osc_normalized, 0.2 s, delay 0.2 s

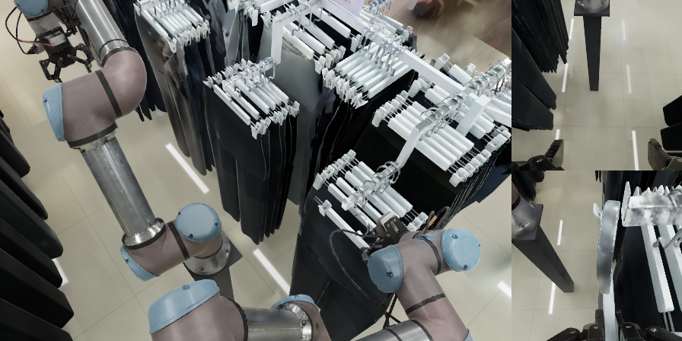R 297 -87 1184, 0 45 -89, 100 0 0, 13. L -41 875 1231, 0 -42 -91, -100 -1 0, 88. Camera -163 -208 2127, 34 43 -84, 79 -62 0

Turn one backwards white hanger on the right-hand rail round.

[0.053, 0.016, 0.000, 0.000, 0.000, 0.000, 0.99, 0.000, 0.000, 0.000, 0.000, 0.000, 0.000, -1.00]
